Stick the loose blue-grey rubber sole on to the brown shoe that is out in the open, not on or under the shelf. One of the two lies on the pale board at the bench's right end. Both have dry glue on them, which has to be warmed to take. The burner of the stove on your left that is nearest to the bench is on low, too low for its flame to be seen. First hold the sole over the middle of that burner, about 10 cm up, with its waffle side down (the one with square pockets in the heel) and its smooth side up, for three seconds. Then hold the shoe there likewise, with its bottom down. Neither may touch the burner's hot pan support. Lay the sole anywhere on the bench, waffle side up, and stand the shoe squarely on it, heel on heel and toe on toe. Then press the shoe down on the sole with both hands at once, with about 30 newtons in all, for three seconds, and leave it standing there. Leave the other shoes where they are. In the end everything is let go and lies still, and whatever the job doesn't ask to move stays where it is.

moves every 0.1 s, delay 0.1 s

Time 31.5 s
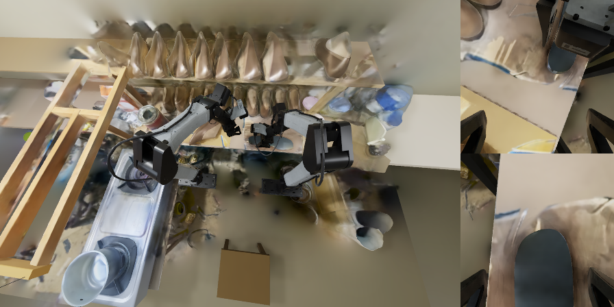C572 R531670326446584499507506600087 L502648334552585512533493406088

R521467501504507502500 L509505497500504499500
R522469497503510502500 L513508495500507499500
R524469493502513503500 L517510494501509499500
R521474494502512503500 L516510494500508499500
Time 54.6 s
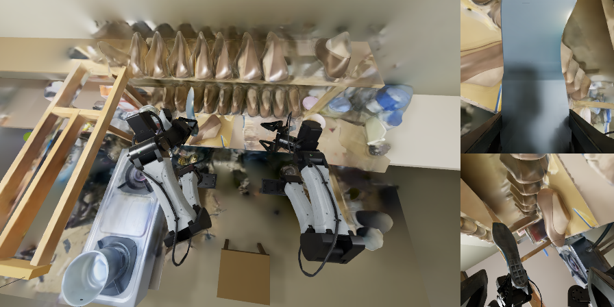C572 R528633316424536554503585447087 L459618318545556569557422527052

L540513497491508479490
L533512495492507483490
L535514493489506481490
L538515494489508480490
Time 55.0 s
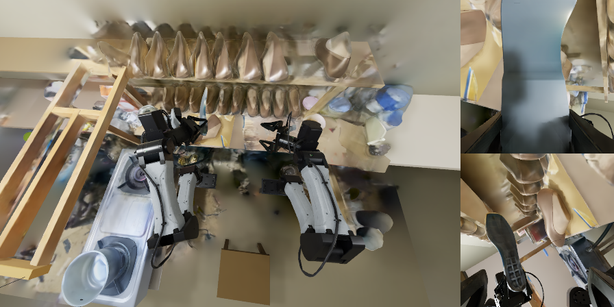C572 R528633316424536554503585447087 L469618319559549563547415523052

L531516492489506484490
L532519490486506482490
L536518491486507481490
L529518491487506485490
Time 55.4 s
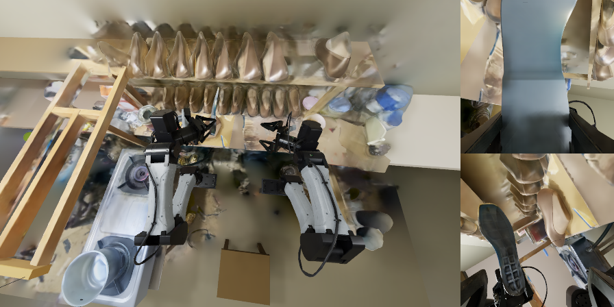C572 R528633316424536554503585447087 L480618319574539555534408520052

L530521489483506484490
L535521490484507483490
L527521489485505487490
L527526487481505487490
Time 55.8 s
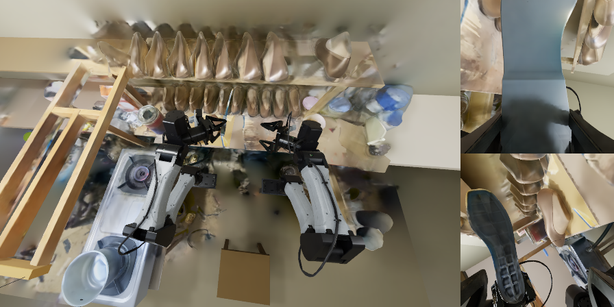C572 R528633316424536554503585447087 L491620317585530544521405524052

L530524490482505486490
L525523491484504489490
L521528492480502491490
L520527494482500492490
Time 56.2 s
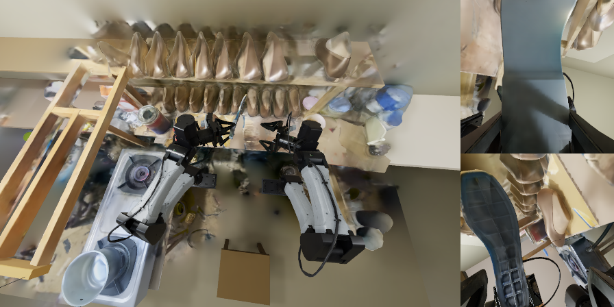C572 R528633316424536554503585447087 L499621314592520535510405530052

L520526494483501492490
L513526496485499495490
L510526497486499497490
L509523497488499498490
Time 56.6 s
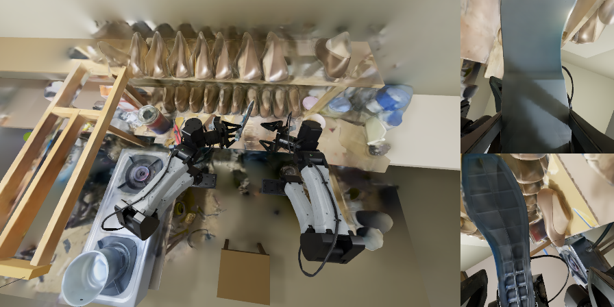C572 R528633316424536554503585447087 L505624313595515529503408539052

L509522496489499498490
L508521496490498498490
L507522497490498498490
L506521498490498499490
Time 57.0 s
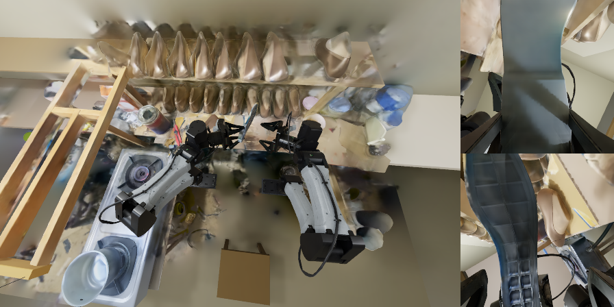C572 R528633316424536554503585447087 L509625312596511526499410543052

L506522498490498499490
L504520497492498500490
L501520498493498501490
L499518498494498502490
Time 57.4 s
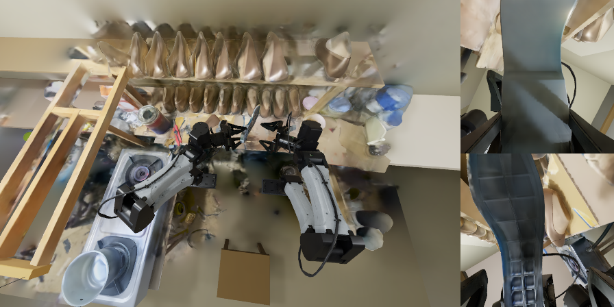C572 R528633316424536554503585447087 L511626312596510525497412547052

L499517499495498502490
L499516498496498502490
L499516498496498502490
L499513499497498502490
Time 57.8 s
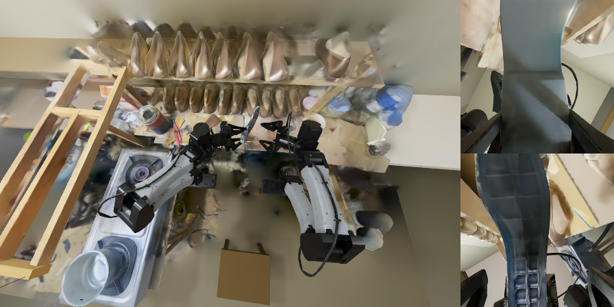C572 R528633316424536554503585447087 L511628311596511525497413549052

L499506500
L499502500
hold
hold
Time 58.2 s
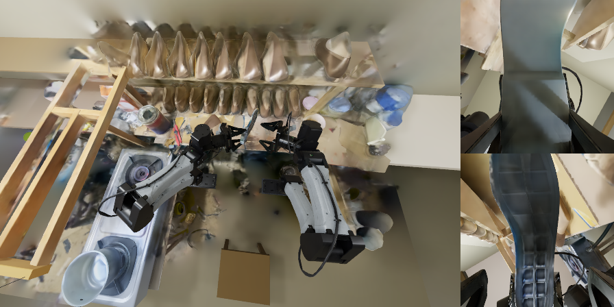C572 R528633316424536554503585447087 L511630312595513527497414550052

hold
hold
hold
hold
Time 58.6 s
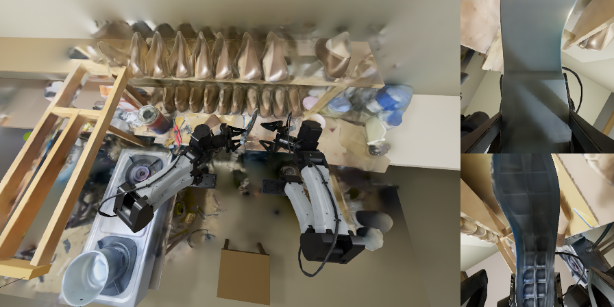C572 R528633316424536554503585447087 L510630311595513527498414550052

R495502504
R489503507501501500500
R482508513
R482514516498505500500
R486518517495507500500
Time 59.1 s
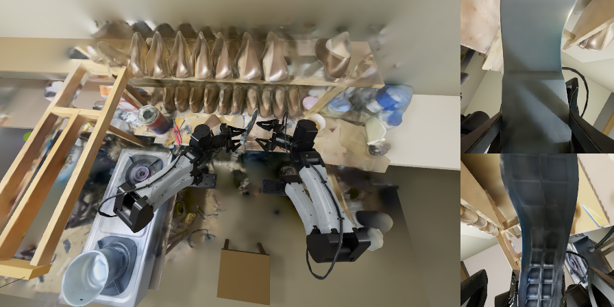C572 R521632318421531552505589455087 L510630311595513527498414550052

R491518516494509499500
R494514515495509499500
R495512514497508499500
R497511512497507499500
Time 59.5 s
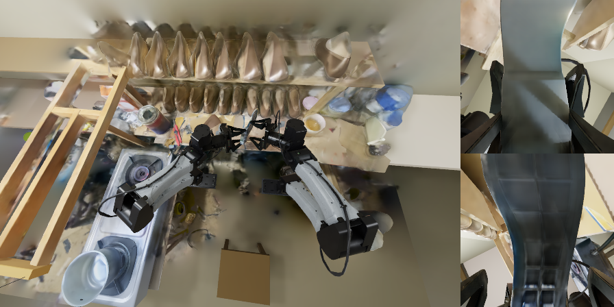C572 R516635321422532554504588453087 L510630311595513527498414550052

R498511511497506499500
R498509510498506499500
R497508509498505499500
R497508509499505499500
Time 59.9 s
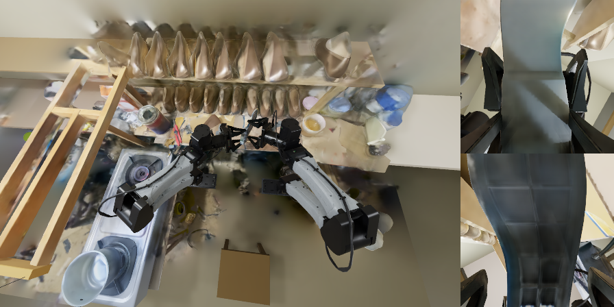C572 R514637323423534555504587451087 L510630311595513527498414550052

R499508508498505499500
R502507506498505499500
R503505505498504500500
R503504504499504500500
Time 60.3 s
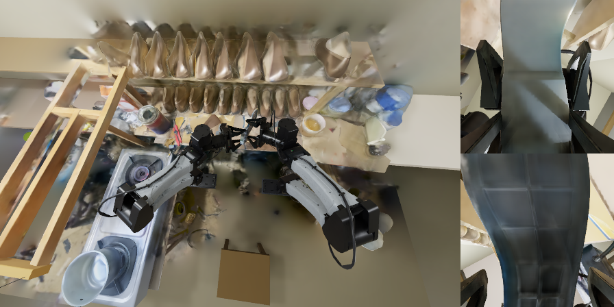C572 R513638324424534556503587451087 L510630311595513527498414550052

R503505504499503500500
R503505504499503499500
R503504503
R502502502
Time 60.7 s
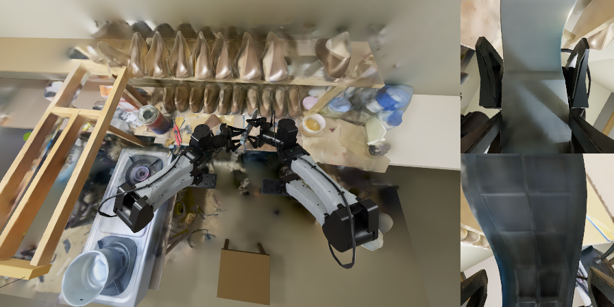C572 R514638325425535557503587450087 L510630311595513527498414550052

R501501501
hold
hold
hold
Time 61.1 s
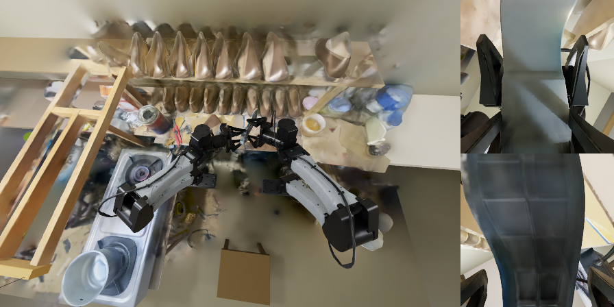C572 R514638326426535558502587450087 L510630311595513527498414550052

R500501500500500500494
R500501500500500500494
R500500500500500500488
R500499500500500500488
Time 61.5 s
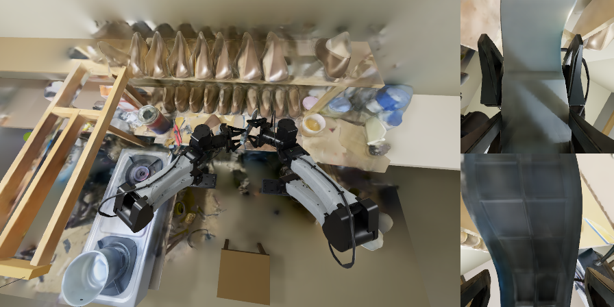C572 R514639325426535558502587450077 L510630311595513527498414550052

R500499500500500500488
R500499500500500501488
R500499500500500501488
R500499500500500500488
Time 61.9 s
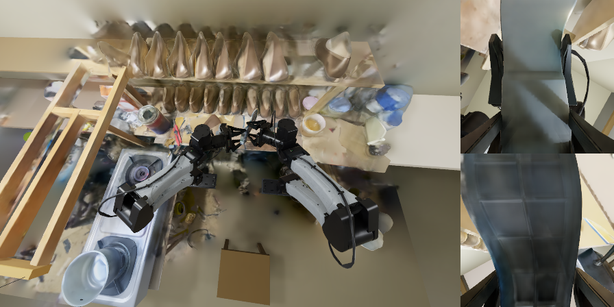C572 R514639326426535558502587450059 L510630311595513527498414551052

R500499500500500500488
R500499500500500500494
R500499500500499500494
R500499500500499500494
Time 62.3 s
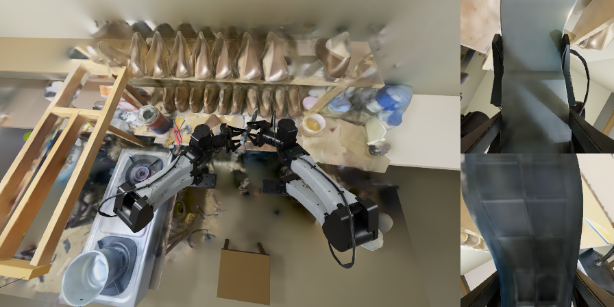C572 R514639326426535558502587450059 L510630311595513527498414551052

R500499500500500500504
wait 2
L500500500500500500536
L500500500500500500536
R500498501 L500501500500500500521
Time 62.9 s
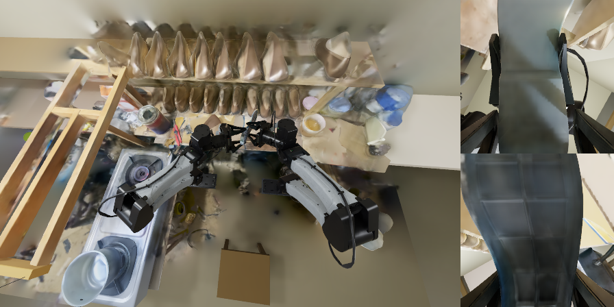C572 R514639325426536557502586449059 L510630311595513527497413550087

R500497501
R500497501
R500497501
R499497501 L488500496
R499497501 L475499493
R502504499500501497500 L469500491504498504500
